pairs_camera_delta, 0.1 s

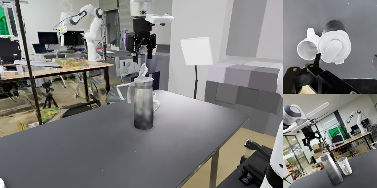R 7 -140 743, 2 93 37, -66 30 -69, 88. Camera 420, 0 -95 -32

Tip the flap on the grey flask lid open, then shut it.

position x=-6 y=-9 z=+17 rotation rx=-2.6 ry=-0.8 rz=+0.4
